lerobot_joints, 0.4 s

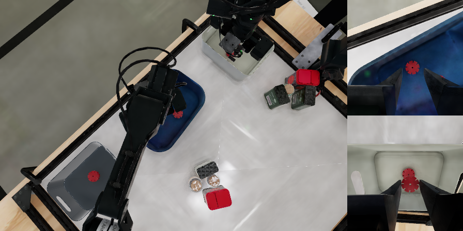R joints -58 97 66 -61 0 -63, 243 -308 71, -3 1 -100, 100 9 -3, 30. L joints 28 145 132 -68 -8 -41, 273 9 46, 20 -8 -98, -34 -94 1, 37. Camera 140 48 755, 11 -10 -99, -70 -72 -1
{"right_j1.pos": -57.9, "right_j2.pos": 96.7, "right_j3.pos": 65.9, "right_j4.pos": -60.6, "right_j5.pos": -0.5, "right_j6.pos": -63.4, "right_grip.pos": 38, "left_j1.pos": 28.5, "left_j2.pos": 145.0, "left_j3.pos": 131.9, "left_j4.pos": -67.9, "left_j5.pos": -8.4, "left_j6.pos": -40.6, "left_grip.pos": 46}

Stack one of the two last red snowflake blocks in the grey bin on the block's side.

{"right_j1.pos": -58.1, "right_j2.pos": 96.7, "right_j3.pos": 64.0, "right_j4.pos": -58.4, "right_j5.pos": -0.3, "right_j6.pos": -63.2, "right_grip.pos": 25, "left_j1.pos": 28.4, "left_j2.pos": 146.2, "left_j3.pos": 131.8, "left_j4.pos": -66.9, "left_j5.pos": -8.5, "left_j6.pos": -40.2, "left_grip.pos": 45}
